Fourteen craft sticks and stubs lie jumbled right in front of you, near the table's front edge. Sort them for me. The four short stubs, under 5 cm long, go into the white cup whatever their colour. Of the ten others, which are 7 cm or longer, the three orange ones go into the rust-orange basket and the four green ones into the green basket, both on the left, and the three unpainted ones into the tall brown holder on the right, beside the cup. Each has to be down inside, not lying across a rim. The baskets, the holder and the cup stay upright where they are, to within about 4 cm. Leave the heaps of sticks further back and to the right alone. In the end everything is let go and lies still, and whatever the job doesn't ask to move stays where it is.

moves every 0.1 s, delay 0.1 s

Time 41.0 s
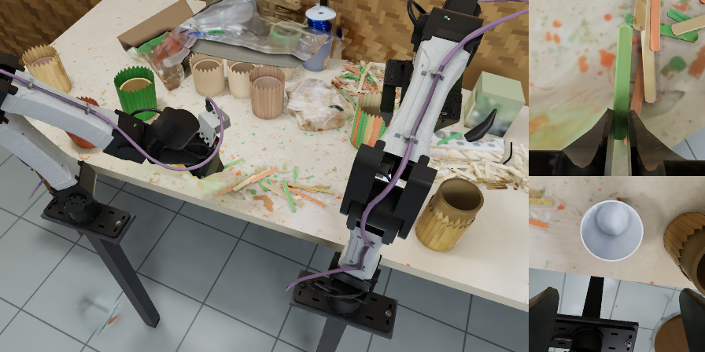C552 R569644396510589543598499480081 L474692410567558545558496418008

R486509508506486499500 L480460523501508506492
R488505507506488499500 L488461517502508502492
R488505508506487499493 L487463515502509504492
R487506508506486499493 L482466516502510506492
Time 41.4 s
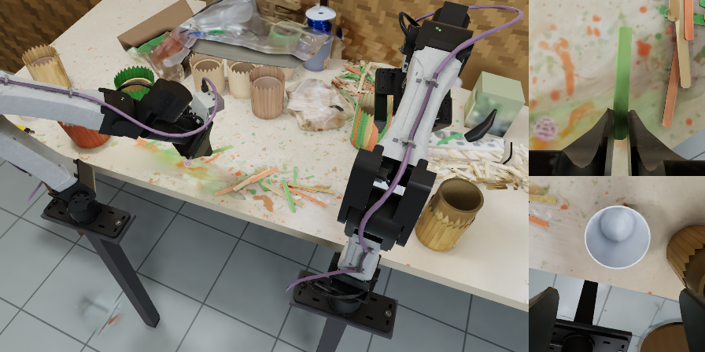C552 R566648397506589545599498490080 L467686418563566541555500416008

R485509508506484499495 L478460523502510507492
R488505507506488499500 L486465515503509503492
R486507508507485499500 L486466514503510503492
R484511509507482499500 L482468515503510505492
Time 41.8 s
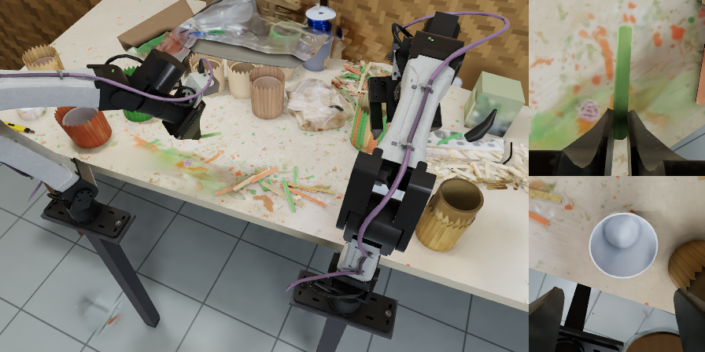C552 R564652398502588547600498501074 L460680424557573537551503414008

R480516509507479499493 L479463523504509506492
R480517511508477499493 L478463525504509507492
R480516512509476499492 L477469522504511509492
R481515512509476499495 L476472521503511509492
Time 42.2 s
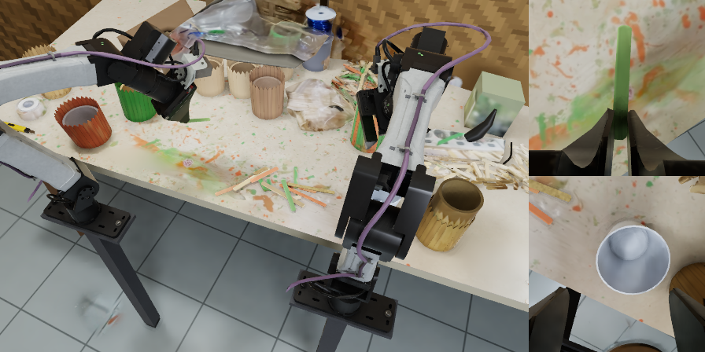C552 R559660399493588548598498518067 L453672432552578534547507412008

R480515512509475500494 L475472520504511509492
R480515512509475500500 L475471521504511509492
R479515512509475500494 L475472521504511510492
R479515511509475501495 L475473522504510510492
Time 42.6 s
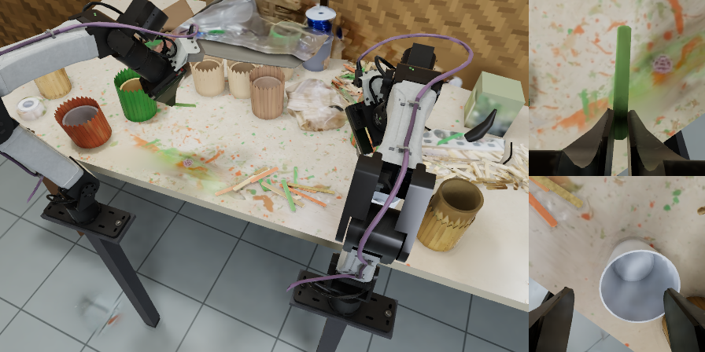C552 R555667401483586548592497538059 L445666440545584530541511409008

R479516511509475501494 L473475522504510510493
R479517511509476501500 L472475522505509510492
R478519511508475502494 L472476523505509510493
R478520511507475502495 L472476523505509510493
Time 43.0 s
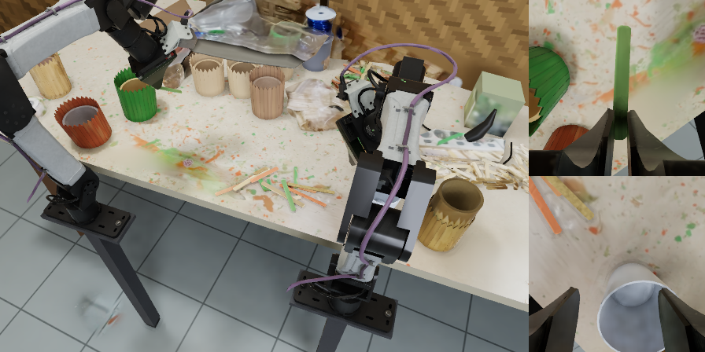C552 R550674402473584547582494556052 L437661448536589527534515407008

R479522511507475503493 L471478524505509510493
R478524509506475503500 L469479525506508511493
R478524509506475504494 L468481525506508511493
R477524509506475504500 L467483526507507512493
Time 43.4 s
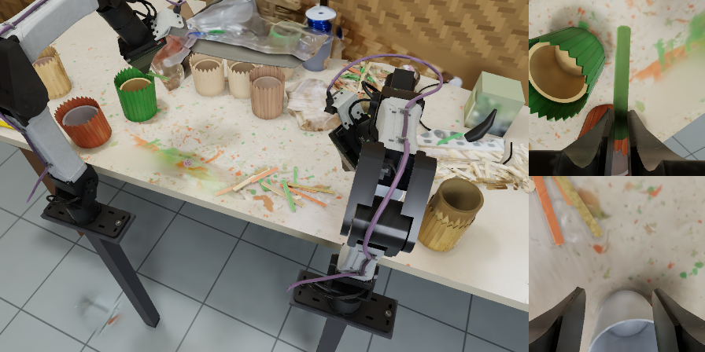C552 R546681404463582543569493572044 L429657457530592526528518406008

R476525509506475504494 L466485528507507512493
R476525507505475505500 L466487528507506512493
R476525507505476505494 L466491529507506512493
R476525506505477505500 L467494528507506512493
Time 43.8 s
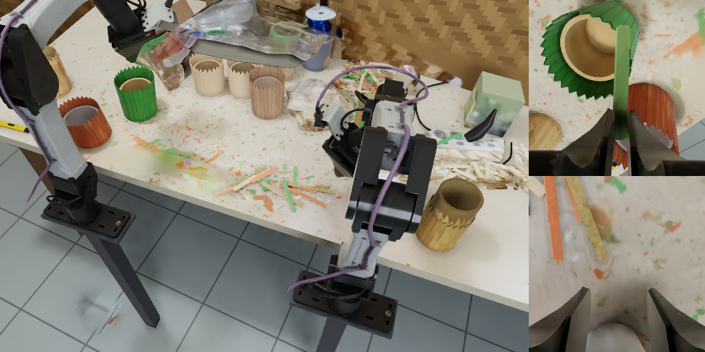C552 R542690406453581536551491585037 L419656466522594526522522405008

R480517504504482505500 L476493521507505510493
R481515503504484505500 L479495519507505509493
R482513502503486505500 L482495518508504508493
R482514501502486505500 L482497519508503507493
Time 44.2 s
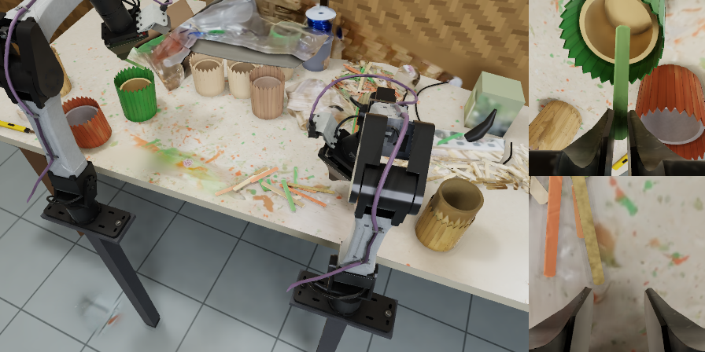C552 R539696408447579530537489592034 L413658471515595526517523404008

R483512499501489505500 L484497518508502506493
R485510498501491505495 L488499517508502505493
R485508498500493505495 L490501516508502505493
R485509497499494505500 L491502515507502505493
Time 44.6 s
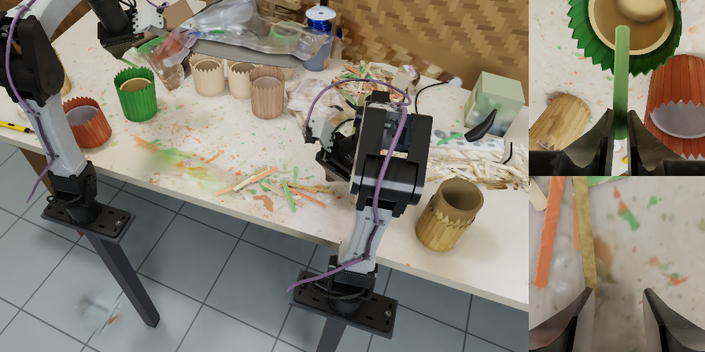C552 R537699410445579527529487595031 L409660473512596526514525404008

R485509496499495505500 L491502515508502504493
R486508496499495506500 L491501516508501504493
R486508495499495506500 L491501515508501504493
R487508495498495505500 L492498515508501504493
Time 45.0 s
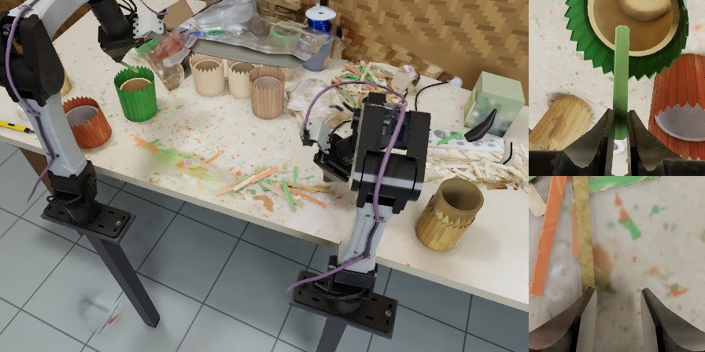C552 R535701410444578526526486596030 L408663474511596526512525404008

R488506495498496505500 L493496513508501503493
R488504494498497505500 L494494512507500503493
R489503494498497505500 L494494511507500503493
R489502494498497505500 L495493510507500502493
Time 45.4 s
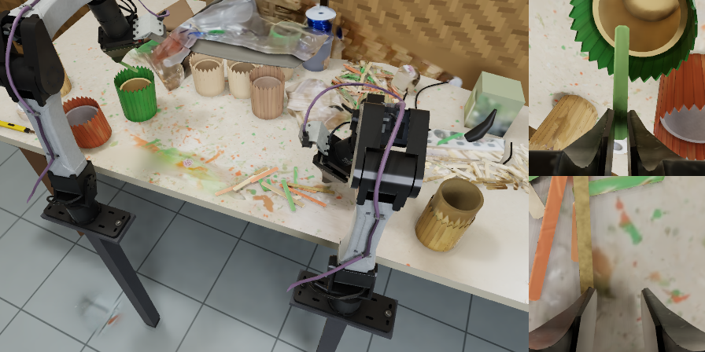C552 R535702411443578526525486596030 L407664475510596527512526404008

R489502494498497505500 L495493510507500502493
R491502494498498504500 L496493508506500502493
R494502495498499503500 L497494505505500501493
R497501496 L498494502503500501493
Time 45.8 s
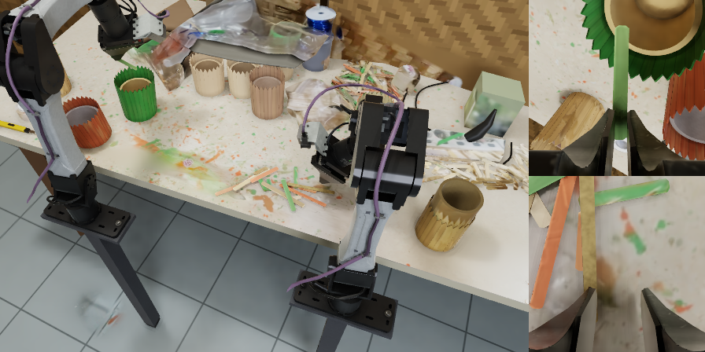C552 R533702410441577524523487596030 L406664478508595530511529405008

R498501498 L499495500
R499501498 L500494499
R500501498 L500494499
R500500498 L500495499
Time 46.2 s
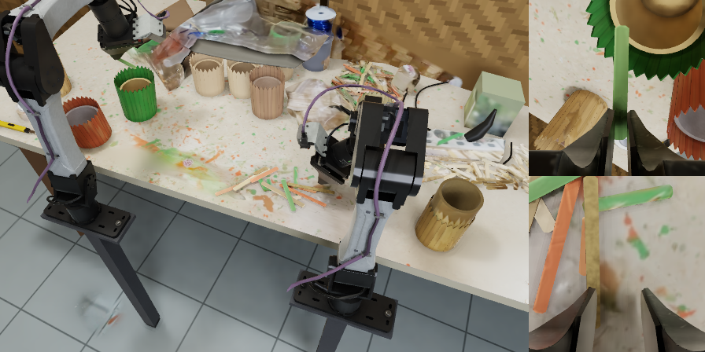C552 R532702410439576524523488597030 L406663478507595532511531405008

R500500498 L501496499
R500500498 L501498499
R500500498
R500500498
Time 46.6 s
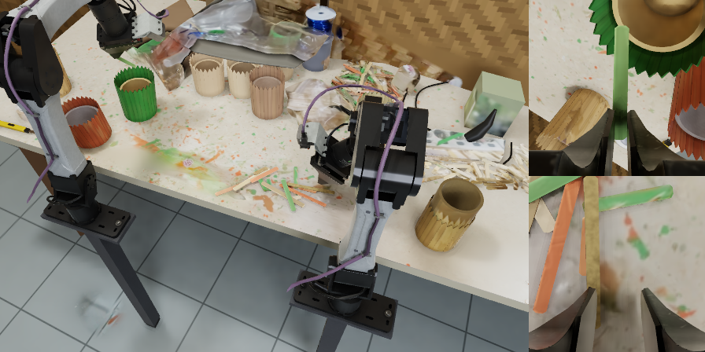C552 R532702410439576524523488597030 L406662478508594533511532406008

hold
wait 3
R500509495496500501500 L500509502497500500493
R500518491492500502500 L500520504494500501493
R499525488489500502500 L501532505490500502493
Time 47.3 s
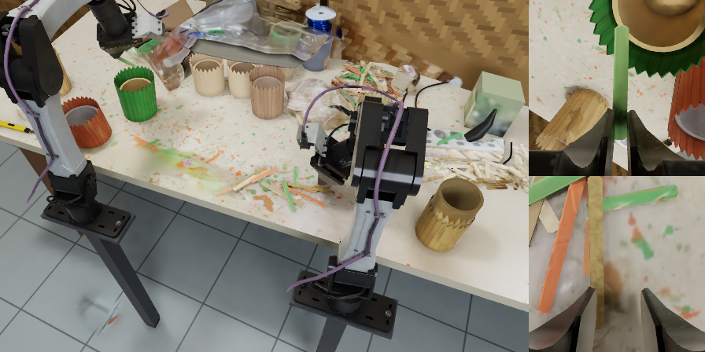C552 R532703409439576522523490597030 L406662478508594533511532406008

R499526488489500502500 L501543506486500503493
R500518491492500502500 L501550506484500503493
R500511495495501501500 L501550504484500503493
R501507497497501500488 L500547502485500503493
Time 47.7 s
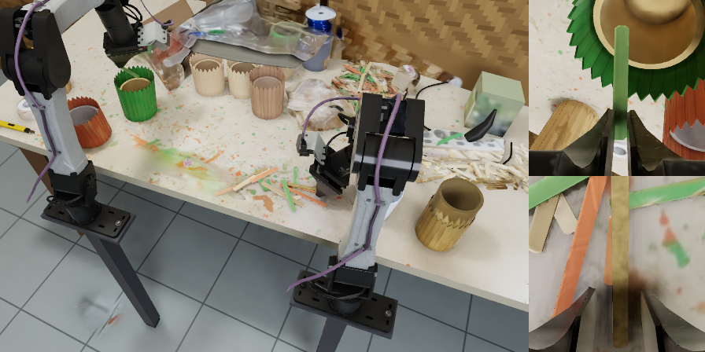C552 R531710406437577514523501597030 L406673479505597522510521403008

R501506497497500500488 L500545500486500503493
R501506497497500500475 L500542499487500502493
R502506496497501500481 L499539498488500502493
R502506496496501500491 L499535498489500502493
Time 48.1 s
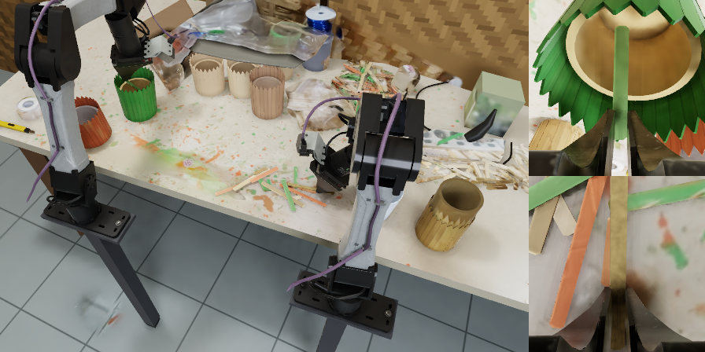C552 R531710406437576514522500597009 L406683480503599511510510401008

R502506496496501500491 L499533497489500502493
R503493502502501498491 L499526497491500501493
R504479507508501497491 L499519497494500501493
R505468511511503497491 L499514498495500501514
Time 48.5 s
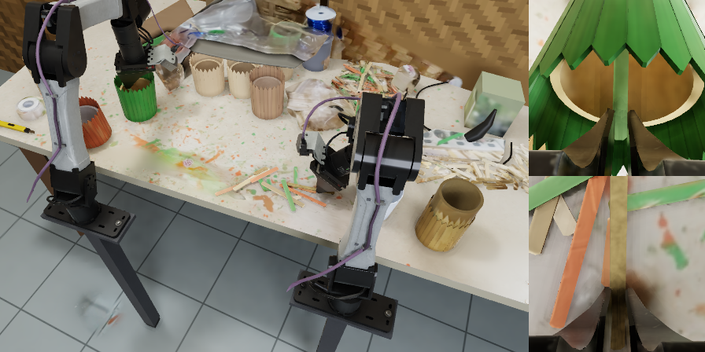C552 R531710406437576514522501597009 L406689479501600504510504401008

R505457515513506496491 L499513498495500501512
R504458519510513498491 L499507498497500500509
R502463522505519499491 L499500499499500500500
R501472527503524500491 L500489500503500499500
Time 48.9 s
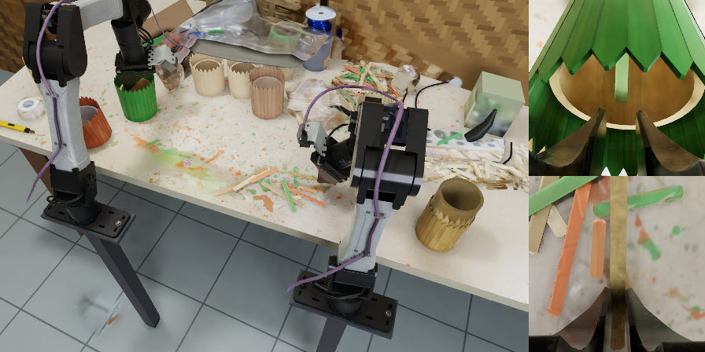C552 R531702408438575523528494596009 L406690479501600504510504401020

R502474535505526499491 L500479500506500498500
R504476541507528499491 L500465500510500497500
R505478544509529499491 L499453500514500497500
R505483545509530499491 L499452499514500497500
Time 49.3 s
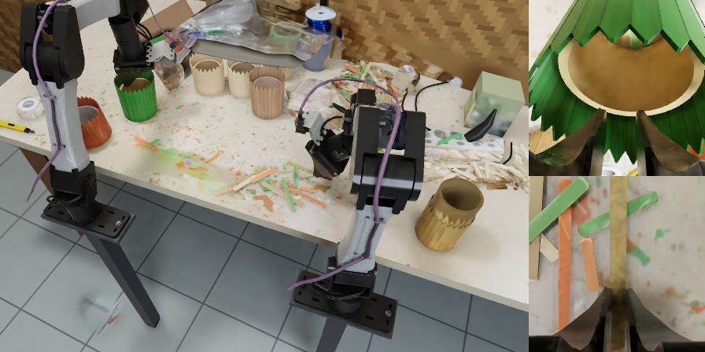C552 R529700412443576531548500588009 L406684480503599510510510401020

R505485544510529499491 L499458497512500497500
R506486537510523499491 L499474497507500498500
R507488535510522499491 L499479497506500498507
R507491533510521499491 L499480497506500499507
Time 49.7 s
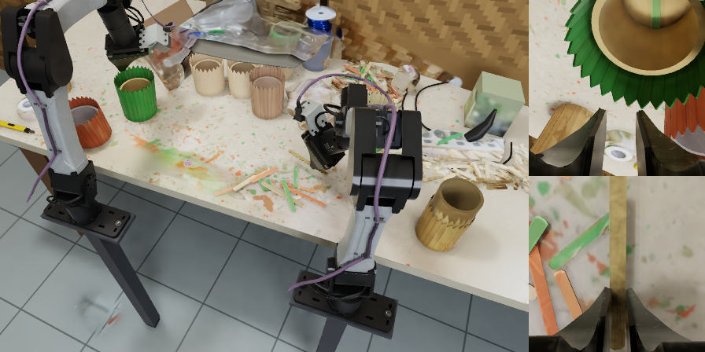C552 R528700419452577542566501575009 L406673480505597522510522403021

R506493531510519499491 L499478497506500498505
R506492529510516499491 L499480497506500499500
R507493528510515499491 L499484497505500499500
R507493527510514499491 L499486497504500499500
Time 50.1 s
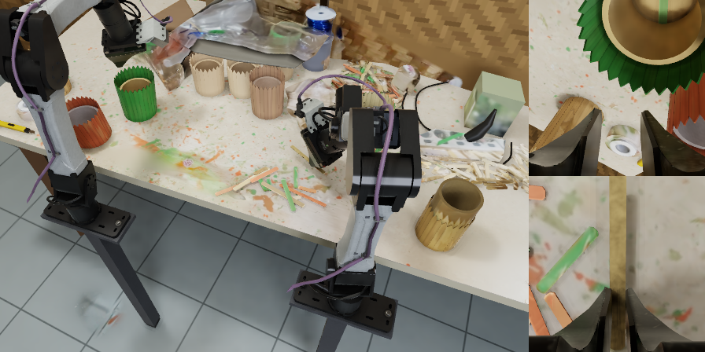C552 R528702422458576549576501565009 L406668479506596527511527404026

R506495526510513499491 L499488496503500499500
R506495526510512499491 L499488496503500499500
R506494526510512498491 L499488496503500499500
R506492525510511498491 L499489496
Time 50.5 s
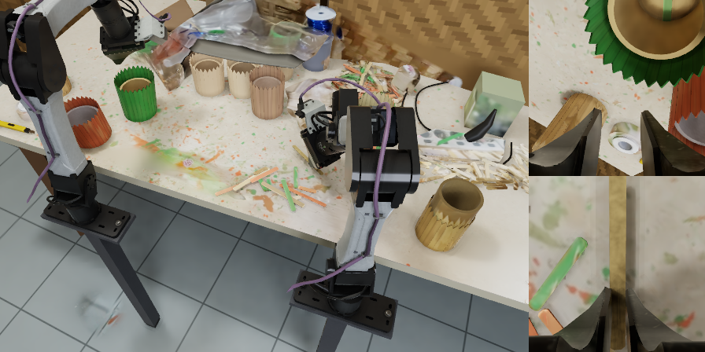C552 R528705424462577552582502557009 L406666479507595530511529405026

R506489524511509498491 L499491496
R507487522511507498491 L499493497
R506486521510506498491 L499494497
R506486520510505498491 L500493497
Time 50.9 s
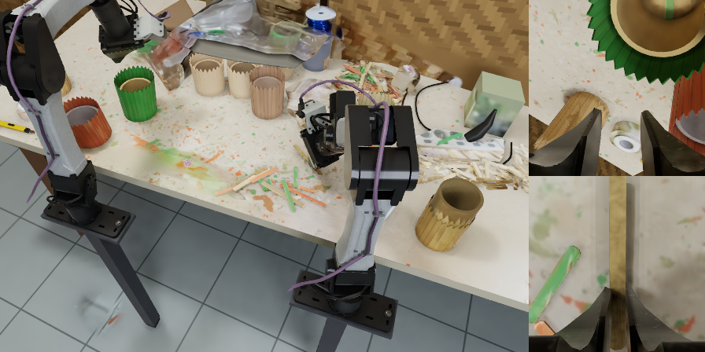C552 R529706425465576554585501553009 L406665479507595531511530405026

R505486520510504498491 L500494497
R504486518509503498491 L500493498
R503488514508502499491 L500494498
R502490511506501499491 L499496498
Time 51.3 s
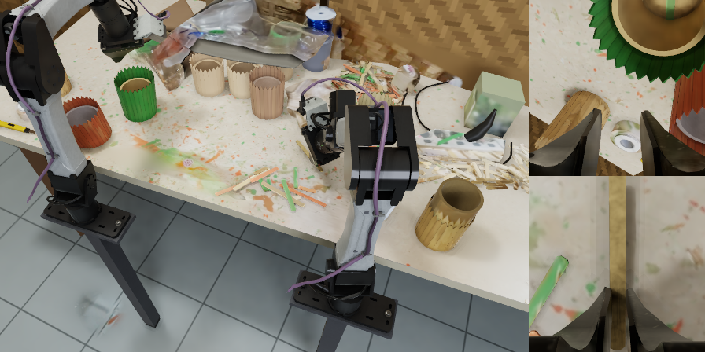C552 R530705428468575558586498550009 L406664479507594532511531406026

R501492507504500500491 L499498498
R500494504
R500495502
R500496502
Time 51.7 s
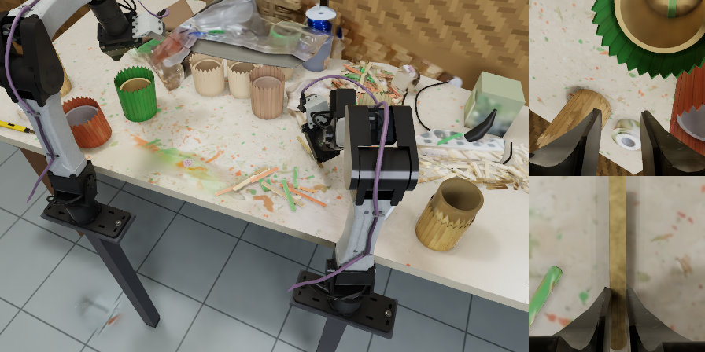C552 R530704430469573561587496550009 L406662479508594533511532406026

R500496502
R500496502
R500496502
R500496502
R500496502
R500496502
R500497501
R500498501
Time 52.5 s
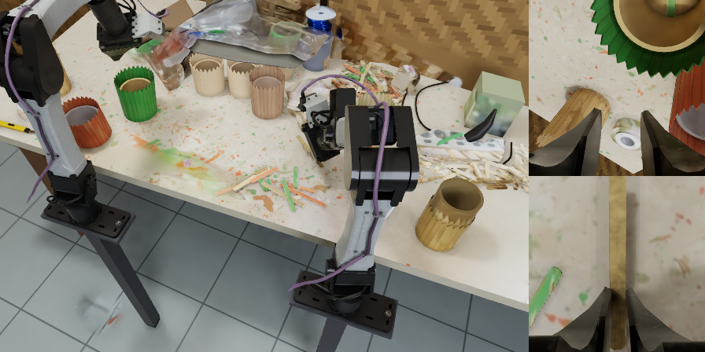C552 R530703430469572561587496550009 L406662478507594532511532406026

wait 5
R500509497497500500491
R500517495495500500491
R500522493493500500491
R500526492492500500491
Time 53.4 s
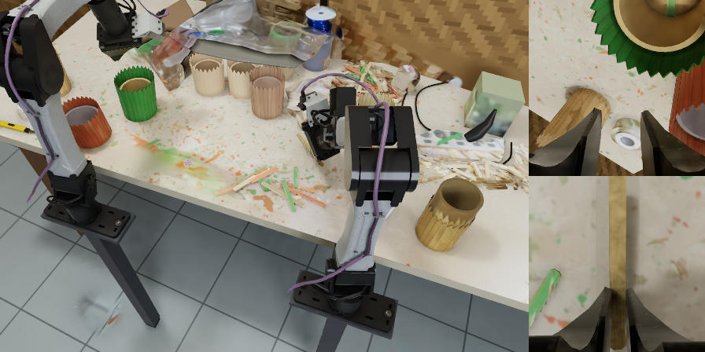C552 R530703430469572562587495550009 L406662478507594532511532406026

R500527491492500500491
R500524492493500500491
R500519493494500500521
R500517494495500500521
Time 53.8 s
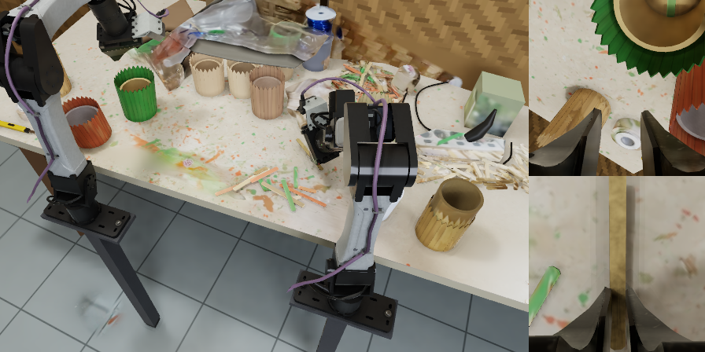C552 R530706429468574559587497550010 L406662478507594532511532406026

R500516494495500500517
R500516494495500500500
R500516494495500500500
R500513495496500500500
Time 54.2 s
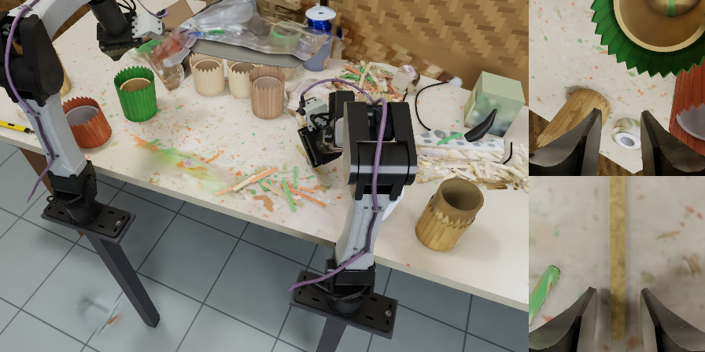C552 R530707429468575558587498550029 L406662478507594532511532406026

R500507497
R500494501502500500500
R500484504505500500500
R500472504508496500500
R499460504510492500500
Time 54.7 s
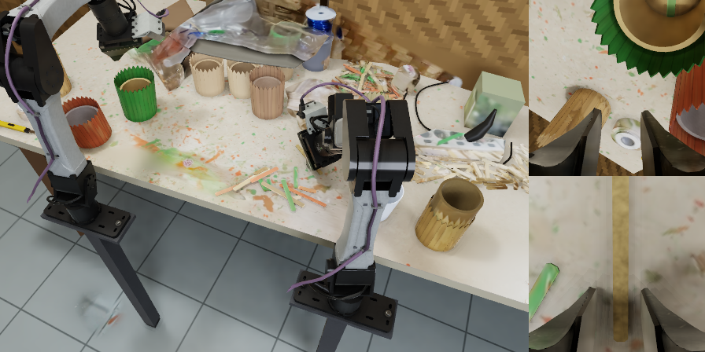C552 R530709428468576557587499550029 L406662478507594532511532406026

R497456495510484500500
R496459487508478500500
R495470477505473500495
R492479469503471500495
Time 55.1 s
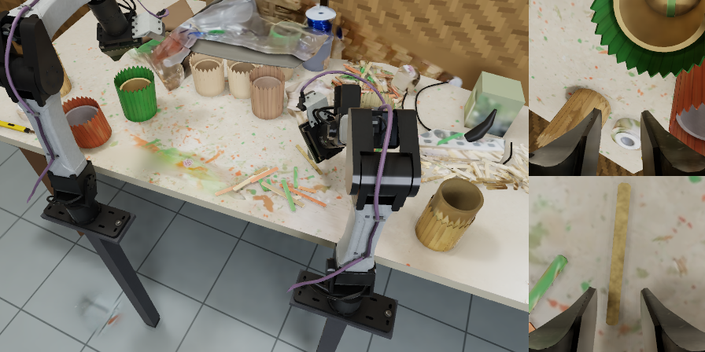C552 R530699428462572558580494560028 L406662478507594532511531406026

R490488465503469500494
R489492463504468501500
R490498465504469502500
R490503466503472502500
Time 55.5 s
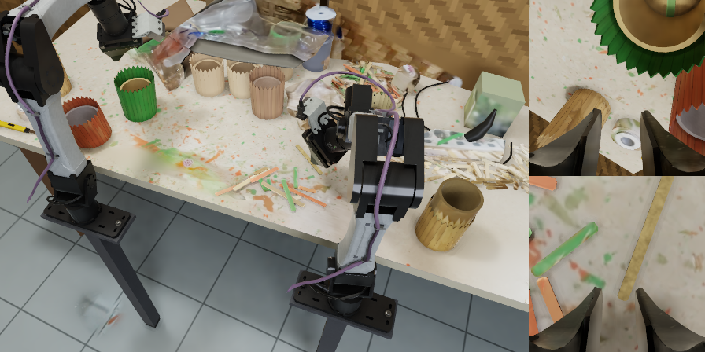C552 R529697420449571548561491579022 L406663478507594532511531406026

R489505468502476503500
R489504474501482503500
R491507477499487503500
R492509479498490504500
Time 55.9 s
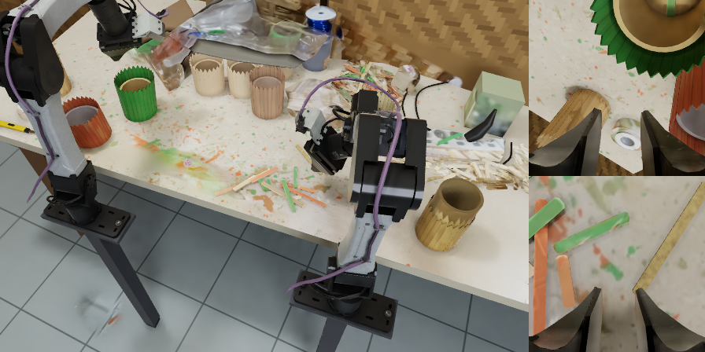C552 R528698416441570540544486589022 L406663478507594532511531406026

R493511479497491504500
R493513479496492504500
R493513479496492504500
R493513479496493504500
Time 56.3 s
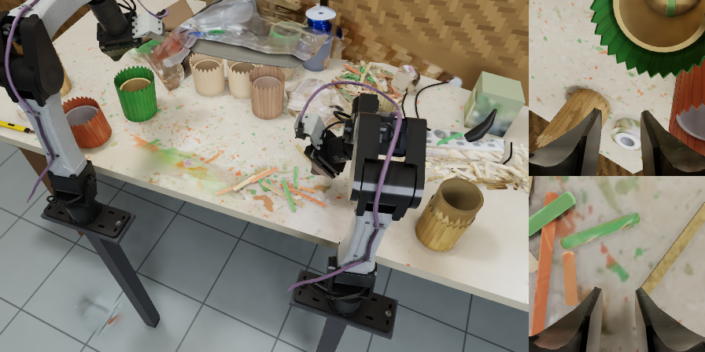C552 R528699414438569537537484592022 L406663478507594532511531406026

R494511481496494505500
R494509482496495505500
R494506484495497505500
R493505484495498505500
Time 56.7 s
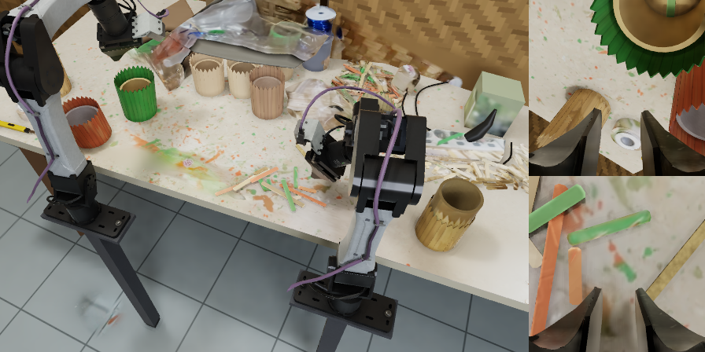C552 R528701413437569535533483593022 L406663478507594532511531406026

R493504484495498505500
R493504484495498505500
R494503487495499504500
R496502491497499502500
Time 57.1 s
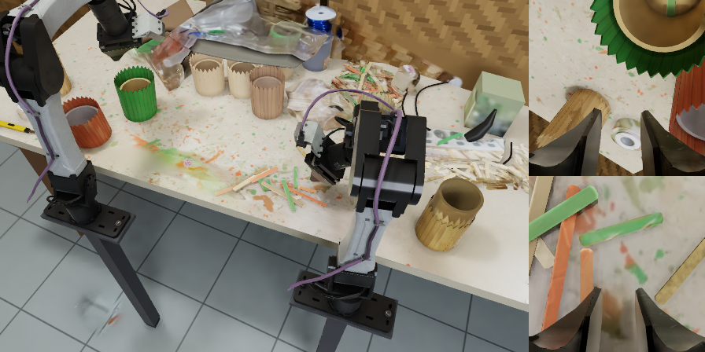C552 R527702411435569532532486594022 L406663478507594532511531406026

R498501495
R499500498
hold
hold
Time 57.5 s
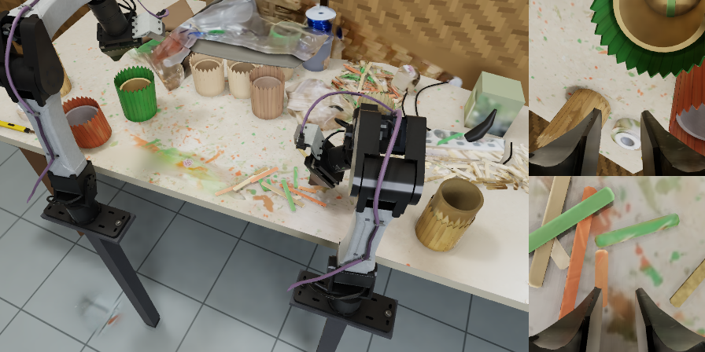C552 R526703409433568530532489594022 L406663478507594532511531406026

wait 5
R501508499497501501500 L510502495500498498500
R501516496494501501500 L520503490499496496500
R501523493491501502500 L530505483499493494500
R500526491490501502500 L537507478498491492500
R500519493492501501500 L539509475498489491500
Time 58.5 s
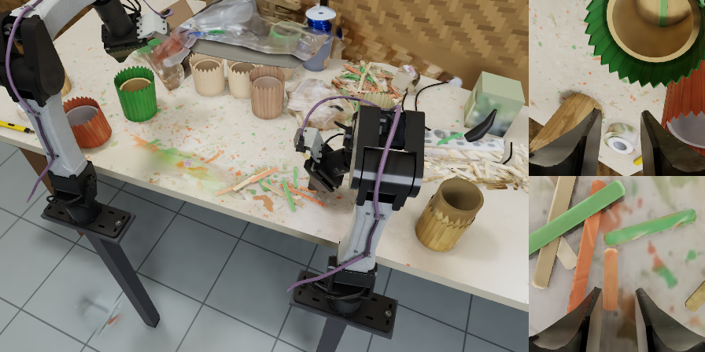C552 R526707407433569526532496595022 L410664476509595531514529405026

R500514495495501501500 L538505476500487490500
R501508498497501501500 L539502478502486489500
R501506499 L540501479503486488500
R501506499498501500478 L540502480504485488500
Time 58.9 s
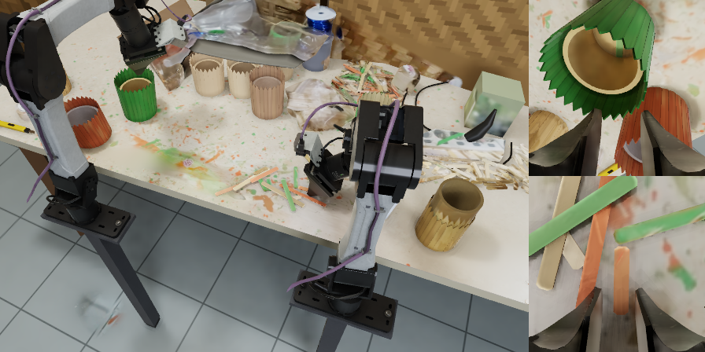C552 R526710406432570523532500595022 L422667469512595528524524406026

R501506499498500500478 L539503480504484488500
R501506498498500500491 L539503481504484487500
R501506498498500499492 L539502482504483487500
R503495503503500498492 L539502482505483487500
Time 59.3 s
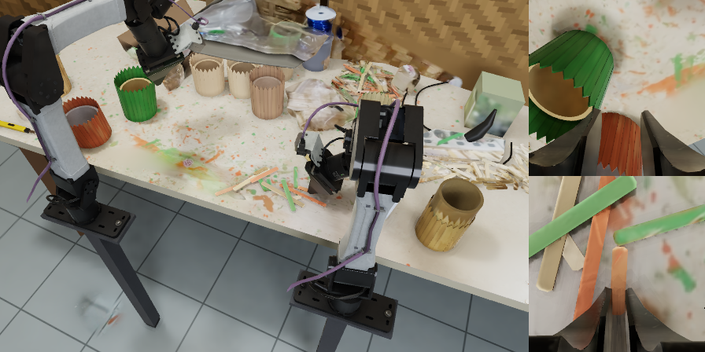C552 R526710406431568523532501595009 L434670462517594528536521409026

R504484508508500496492 L539502483505483487500
R505473510511501495492 L538503482506482486500
R505462513514501495492 L538502484506482486500
R508455509512506492492 L538501484507482485500
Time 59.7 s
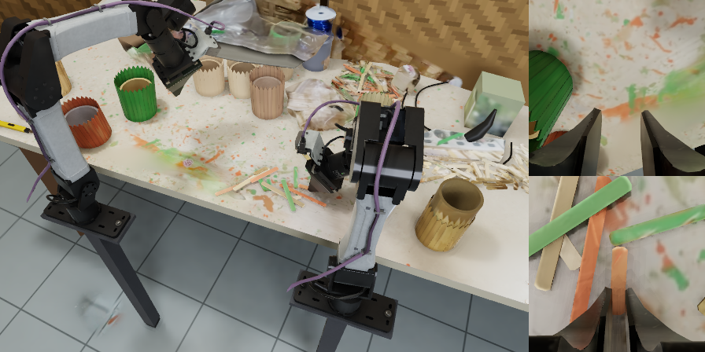C552 R526707407431568526532496595009 L446673456521593531549518414026

R511455503506511490492 L540500485508481485500
R516458497501516489492 L539501485508481485500
R518461495498519489492 L539501486508481485500
R521465494497520488492 L539501487508480485500
